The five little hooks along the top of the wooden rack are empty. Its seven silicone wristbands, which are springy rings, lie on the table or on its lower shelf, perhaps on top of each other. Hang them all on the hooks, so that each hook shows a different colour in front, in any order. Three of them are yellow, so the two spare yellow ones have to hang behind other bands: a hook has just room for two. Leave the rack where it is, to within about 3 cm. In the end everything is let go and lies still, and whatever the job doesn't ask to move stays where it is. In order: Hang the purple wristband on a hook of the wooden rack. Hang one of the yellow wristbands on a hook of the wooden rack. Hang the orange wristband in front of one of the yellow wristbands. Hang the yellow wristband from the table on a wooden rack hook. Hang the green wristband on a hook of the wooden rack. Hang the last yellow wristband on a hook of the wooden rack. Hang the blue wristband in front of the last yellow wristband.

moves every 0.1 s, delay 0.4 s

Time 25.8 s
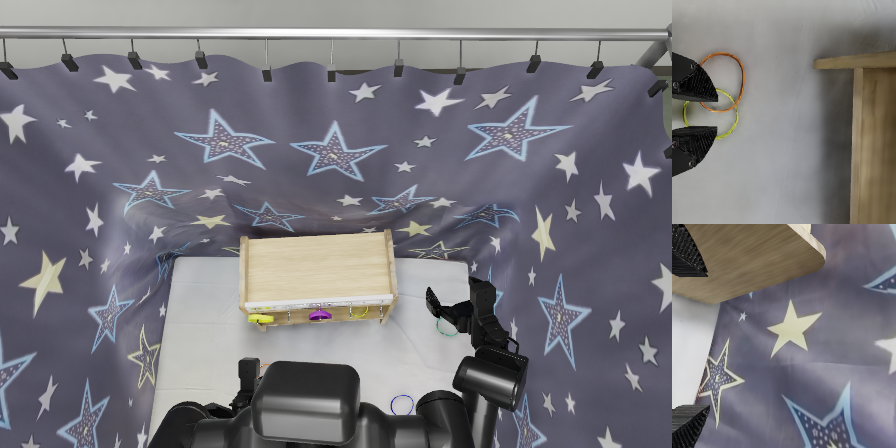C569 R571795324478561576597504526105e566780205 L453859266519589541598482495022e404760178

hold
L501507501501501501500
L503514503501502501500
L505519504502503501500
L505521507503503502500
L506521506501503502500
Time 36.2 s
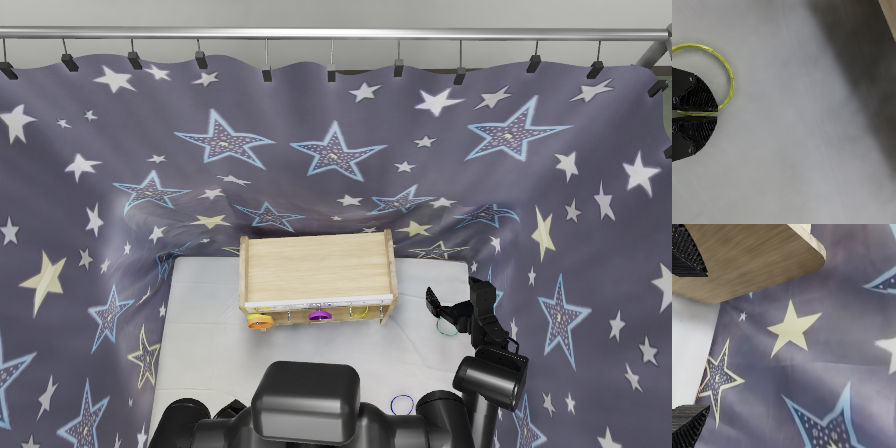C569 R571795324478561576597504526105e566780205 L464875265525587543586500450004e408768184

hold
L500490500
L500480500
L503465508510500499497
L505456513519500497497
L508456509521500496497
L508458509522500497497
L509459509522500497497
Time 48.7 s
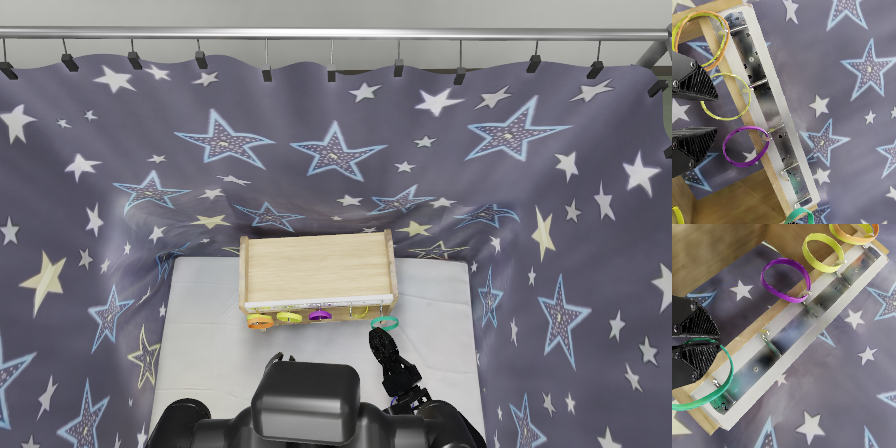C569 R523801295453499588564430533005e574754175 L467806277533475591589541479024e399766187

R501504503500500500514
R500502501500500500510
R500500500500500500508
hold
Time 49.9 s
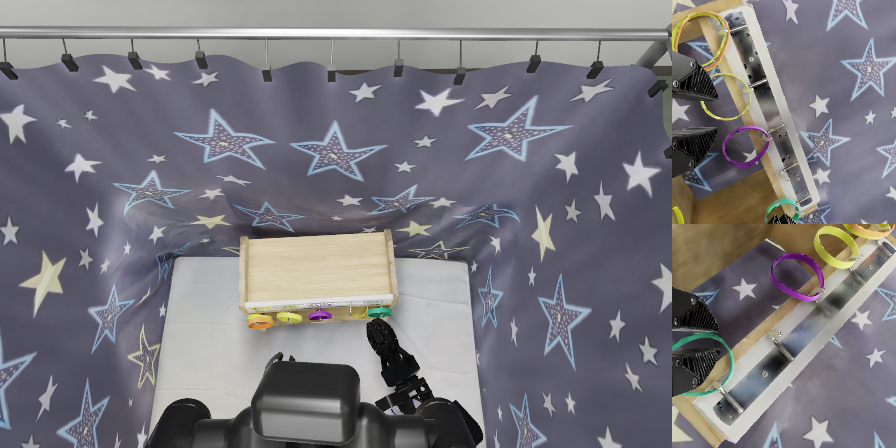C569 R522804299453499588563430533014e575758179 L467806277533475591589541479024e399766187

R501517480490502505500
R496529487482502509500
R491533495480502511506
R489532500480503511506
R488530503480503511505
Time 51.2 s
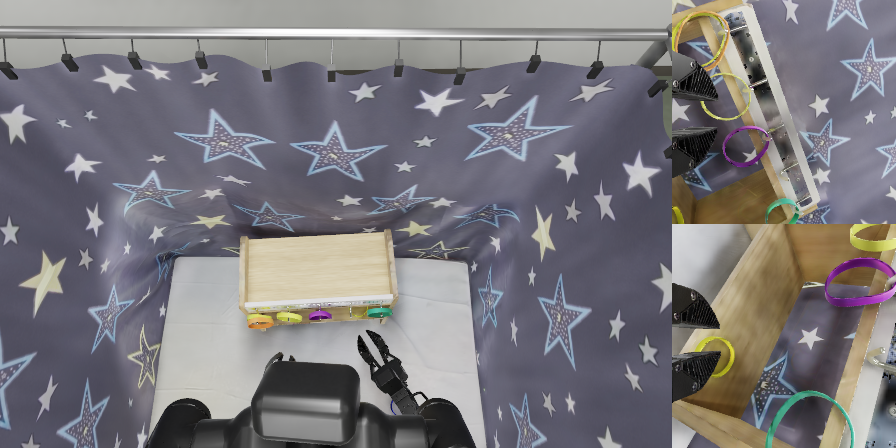C569 R517833295456542580583486554020e572760178 L467806277533475591589541479024e399766187

R496498522
R498501509
R498500503
R498501499
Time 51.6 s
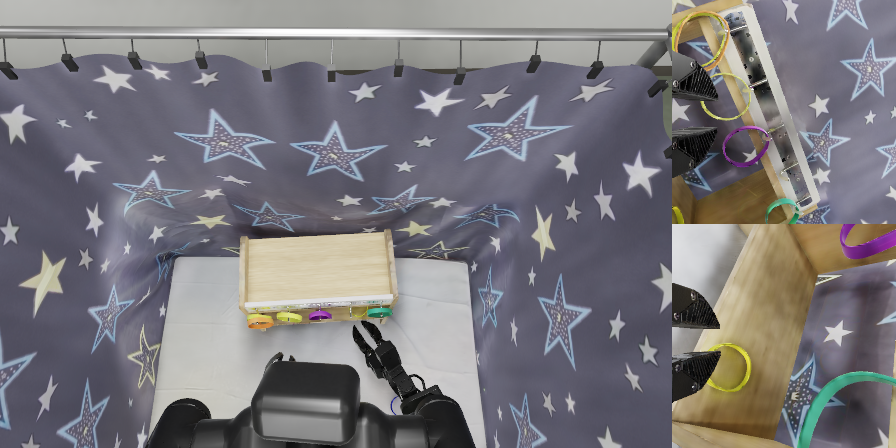C569 R515838305454549574585499552020e571766185 L467806277533475591589541479024e399766187

R498500500
R498500500
R498500500
hold
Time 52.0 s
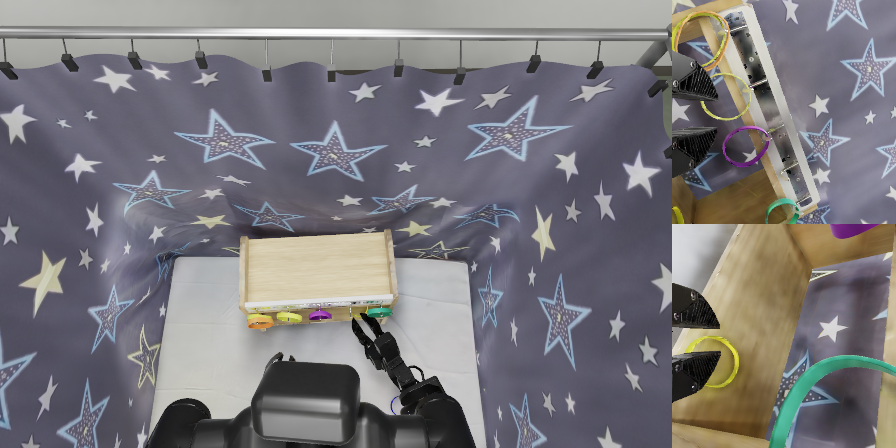C569 R514838307454549574585499553020e570769187 L467806277533475591589541479024e399766187

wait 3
R497505504
R494510508
R492513512
R491514514e500512519
R492514515e503511520
R493514514
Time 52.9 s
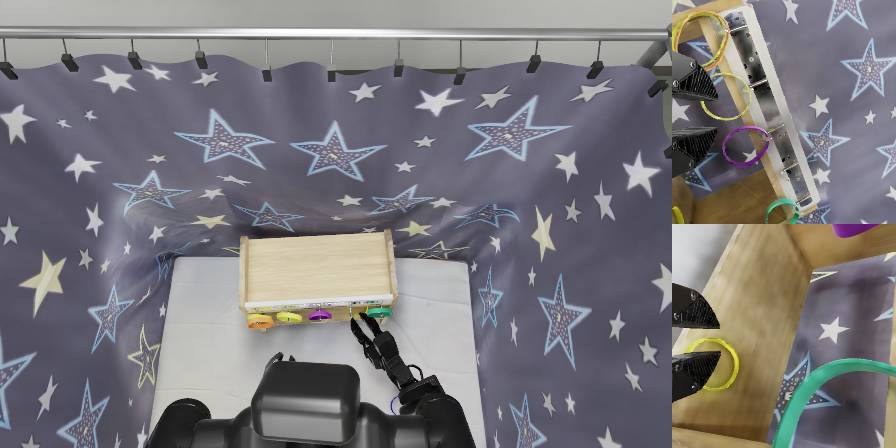C569 R513841309454549574585500553020e570770190 L467806277533475591589541479024e399766187

R496510510
R498506507
R500503504500501500480
R501501502500501500480e509500506
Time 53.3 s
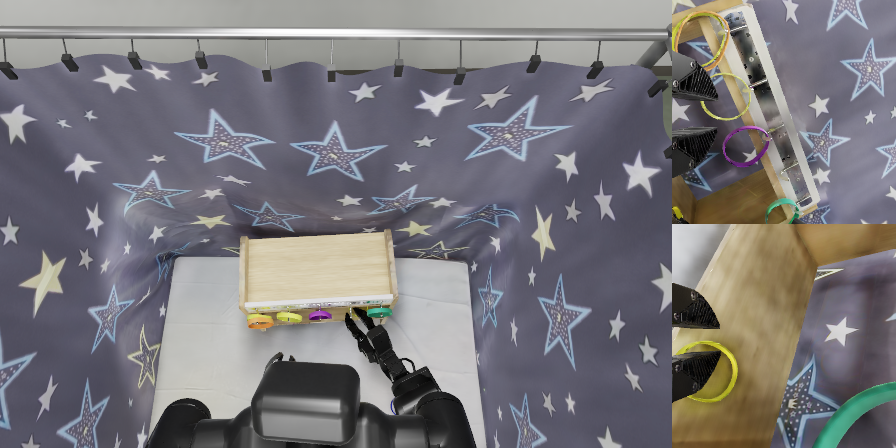C569 R509847314453549574585500553020e568775195 L467806277533475591589541479024e399766187

R501501500500501500487e510499505
R501502499
hold
hold
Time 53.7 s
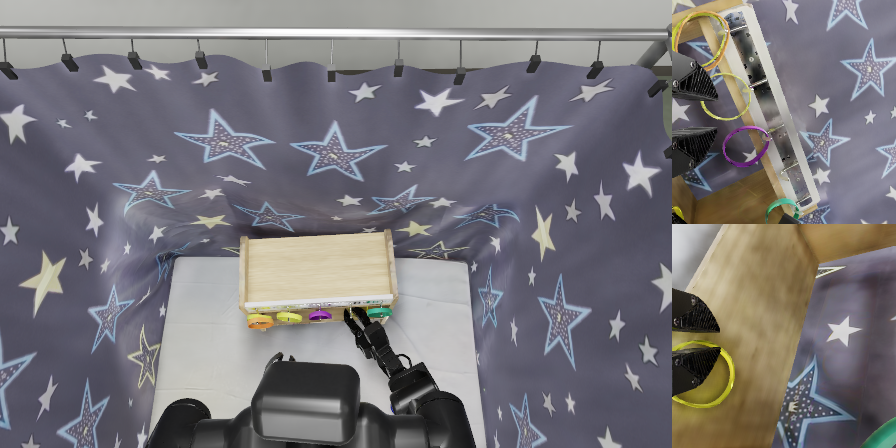C569 R508848316454548574585501552004e568776198 L467806277533475591589541479024e399766187

hold
hold
hold
R503493494
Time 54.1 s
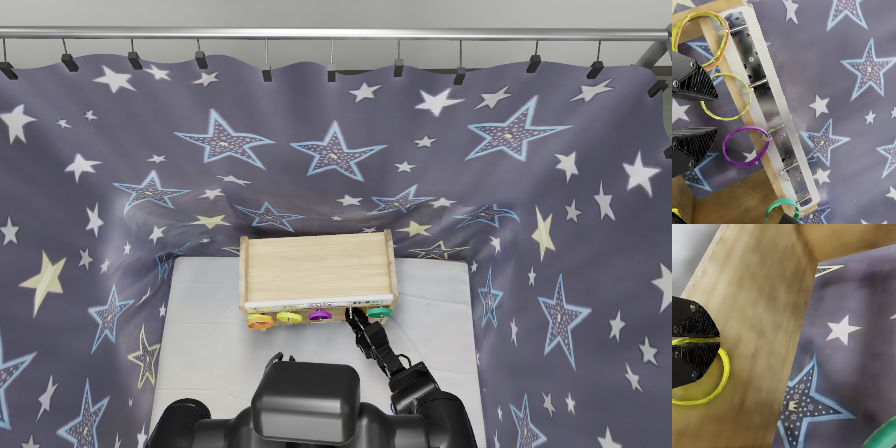C569 R508848316454548574585501553003e570775198 L467806277533475591589541479024e399766187

R505486488
R504485469
R503489453502500500497
R498486449509498499497
R495477455516497499497
R493475464519497499497
R493473473521497499497
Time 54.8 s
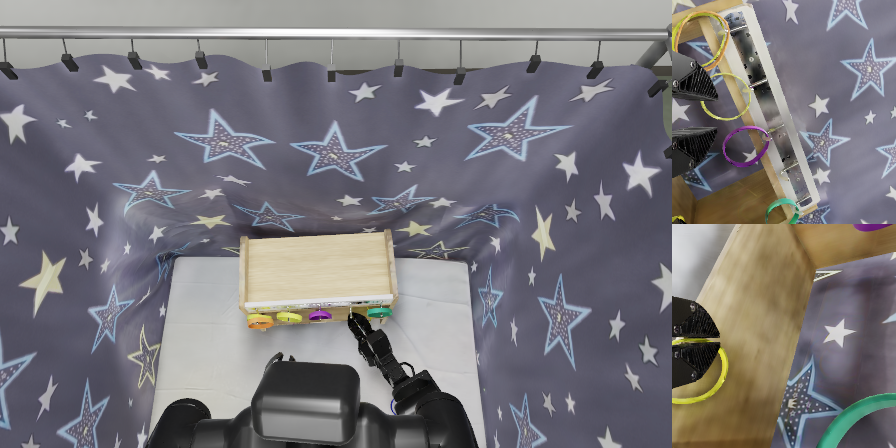C569 R510844304454548575585499552003e573770191 L467806277533475591589541479024e399766187

R493471482522496499497
R493472485521496499497
R493470491522496499497
R493469495523497499497
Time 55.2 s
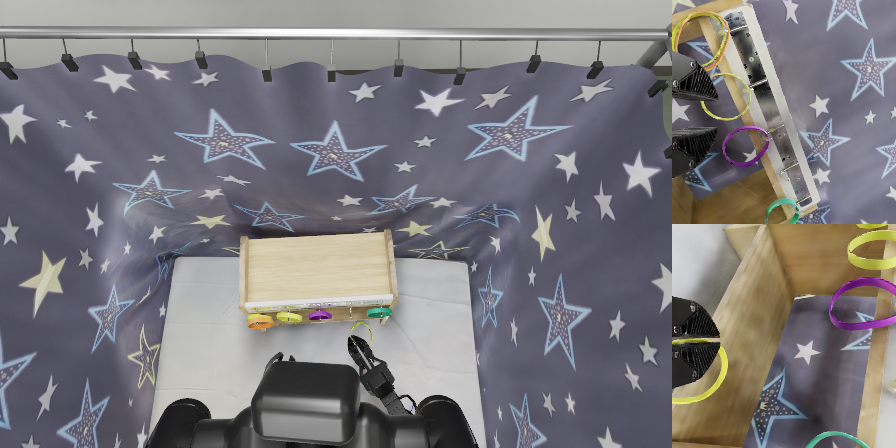C569 R509832291452525584583482553003e575764184 L467806277533475591589541479024e399766187

R494469500523497499497
R495469504523497498497
R495468507524497498497
R495467509524497499497
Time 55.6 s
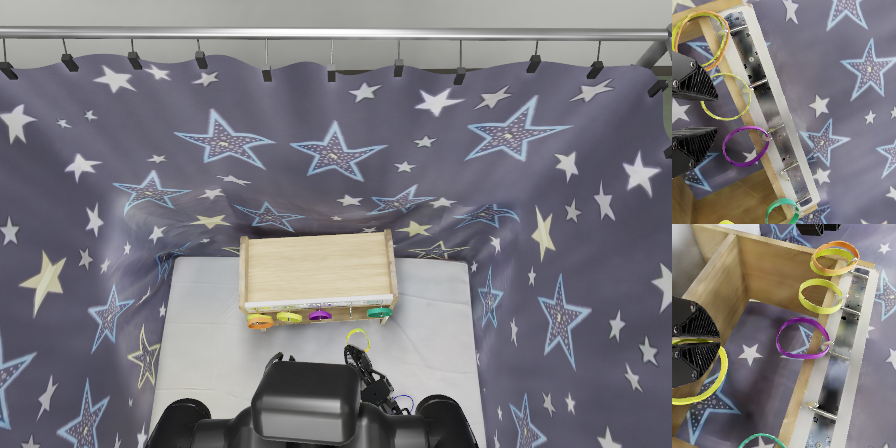C569 R506820285447498584579464549003e574766187 L467806277533475591589541479024e399766187

R496470509521498499497
R497474508518498499497
R497480506513498500497
R498486505509499500497
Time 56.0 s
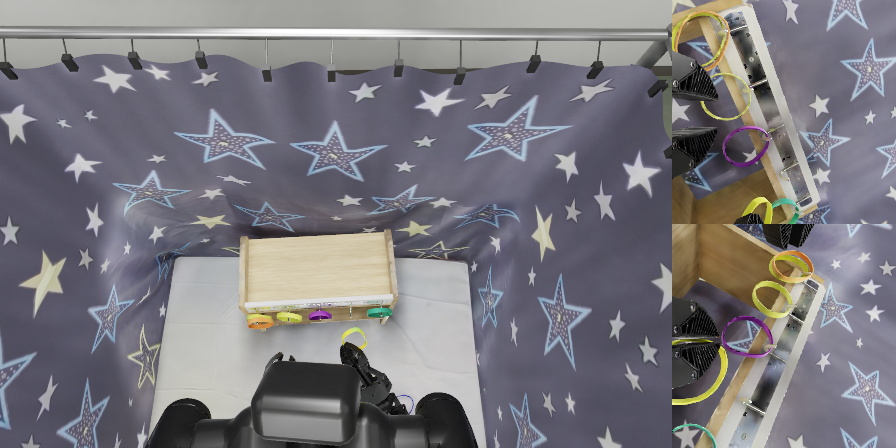C569 R503807285442471576576448538003e572772193 L467806277533475591589541479024e399766187

R499492502505499500497
R500495502
R500497501
R500497501
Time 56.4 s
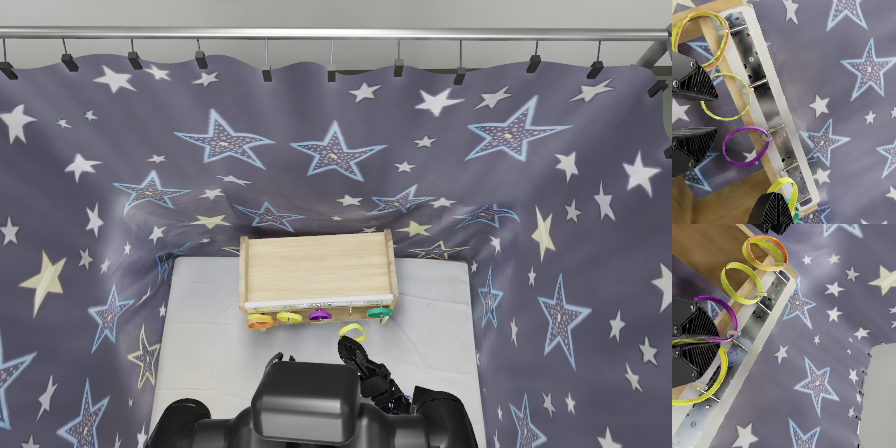C569 R501800287440458568575441529003e572775199 L467806277533475591589541479024e399766187

R500497501
R500497500
R500498500
hold
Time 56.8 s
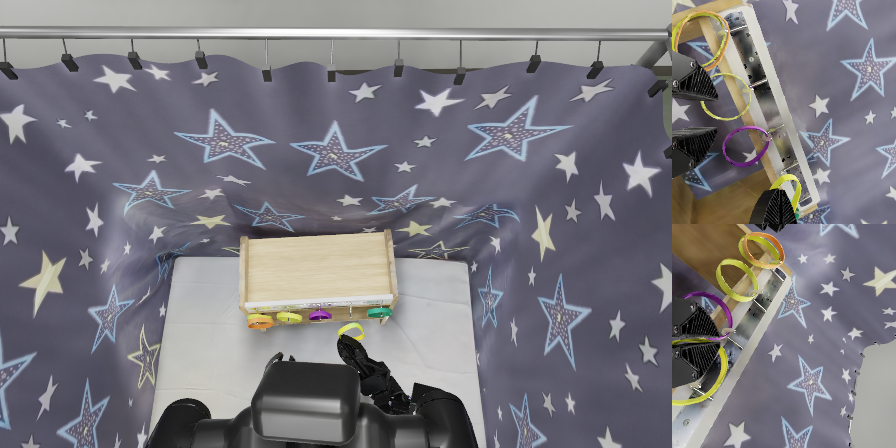C569 R501800287440457567575440529003e572776200 L467806277533475591589541479024e399766187

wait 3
R500499503500504502497
R500498507500507504497
R499499510499508505497
R499500512498509505497
R499501515499506503497
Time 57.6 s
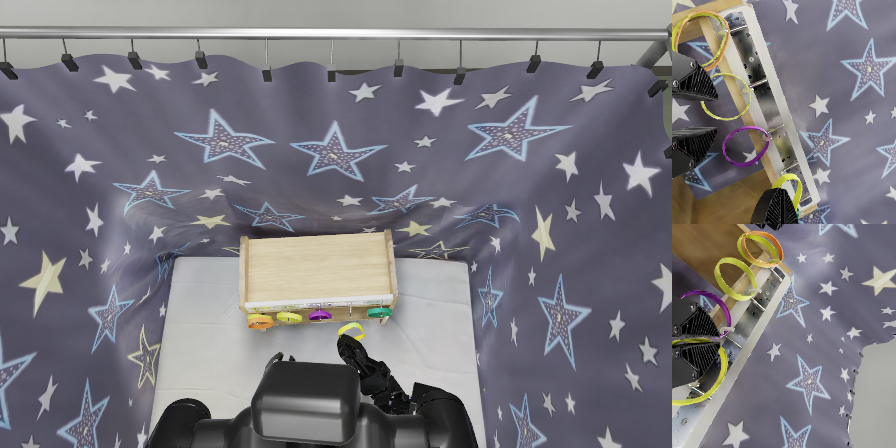C569 R502799288441455568576441527003e570776200 L467806277533475591589541479024e399766187

R498503516e505505514
R499506515e510505518
R497508510
R498508508
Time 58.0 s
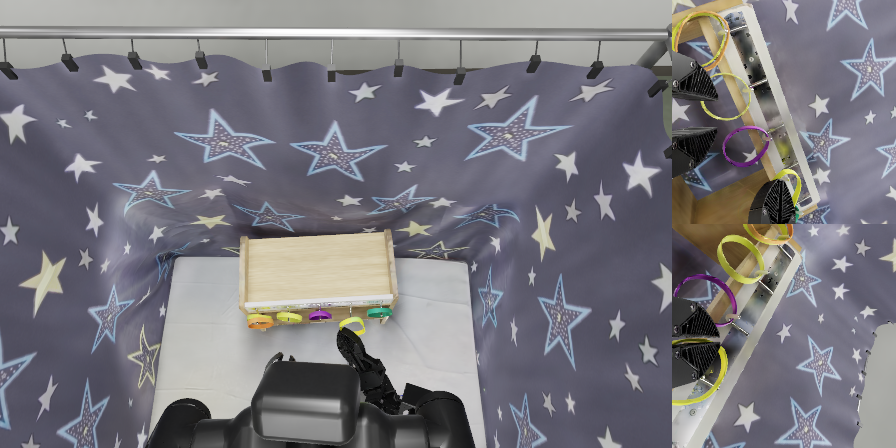C569 R501798293452453574582446519003e566778200 L467806277533475591589541479024e399766187

R499505506
R498502502500500501514
R499501500500500501511
R499501500499499500509e506499503
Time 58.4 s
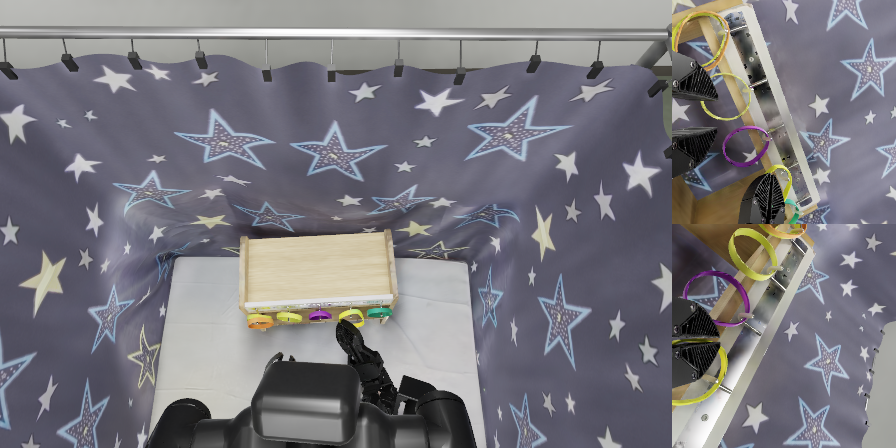C569 R501801299452453574582445519003e567780205 L467806277533475591589541479024e399766187

Re506499503
R498500499
R497500499
hold
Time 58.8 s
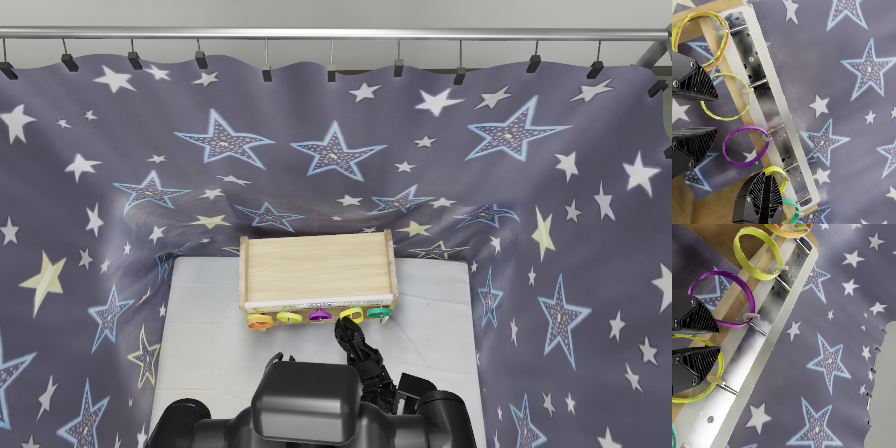C569 R502802299452453574582446519013e567780206 L467806277533475591589541479024e399766187

hold
hold
hold
hold
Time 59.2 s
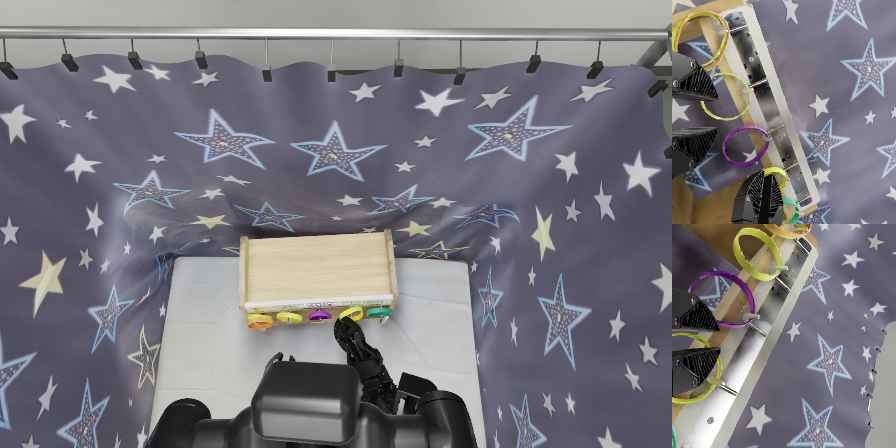C569 R501801299452453574582446519013e568780207 L467806277533475591589541479024e399766187

hold
R504504489
R507507478
R514520469489503501500
R520530465479506501500
R521535463475506500505
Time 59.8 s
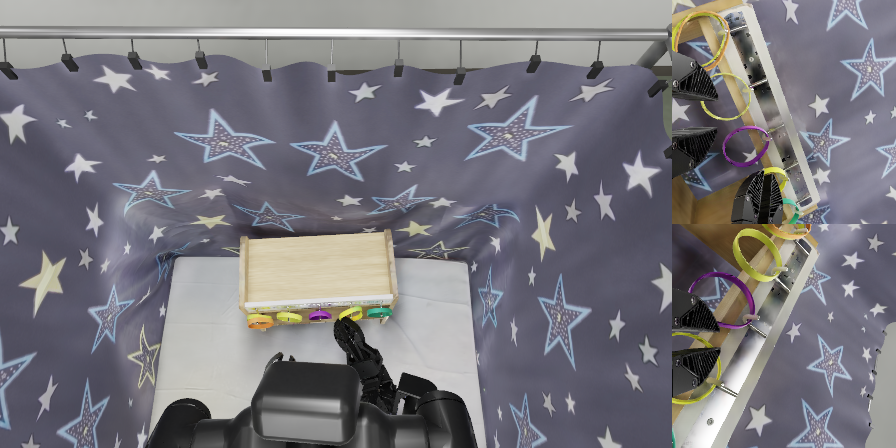C569 R501802298451453574582446519013e569779204 L467806277533475591589541479024e399766187

R521534467475506500505
R520533469476506501500
R520533469475506501500e509470471
R520533469475506500500
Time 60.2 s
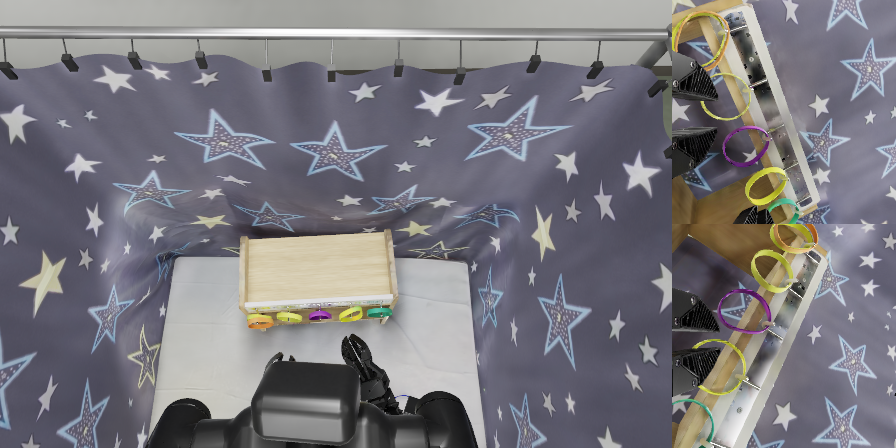C569 R509812286457472586583452527015e571772194 L467806277533475591589541479024e399766187

R518532468475505500500
R518532468475506501500
R520531469476506501500
R520530469475506501500
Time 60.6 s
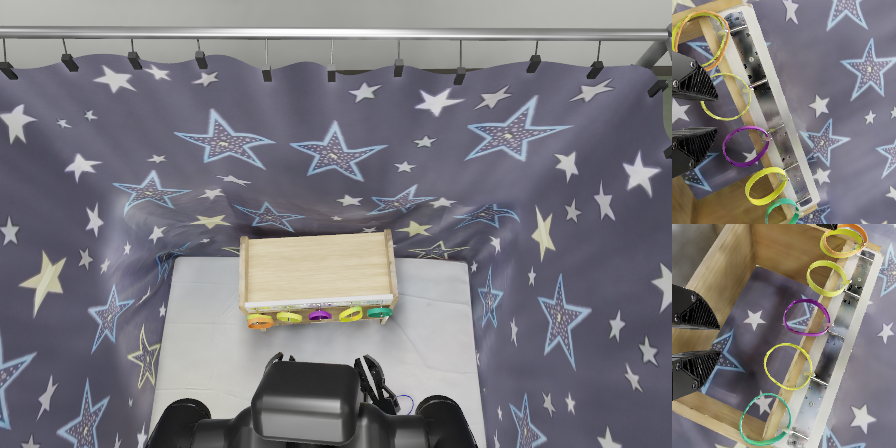C569 R518826275465505594586462534018e575760181 L467806277533475591589541479024e399766187

R521530470476506500500
R520529471476506500500
R520530471476506500500
R520528472476505501505
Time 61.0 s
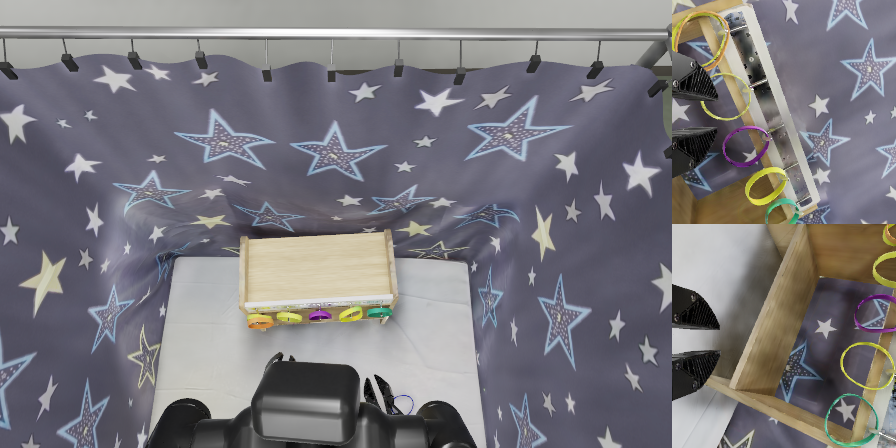C569 R526841263473540588589477538018e578749173 L467806277533475591589541479024e399766187

R521529472476505501505
R519524478480505500500e499493497
R516520481483504499500e496498497
R513514487488504499500
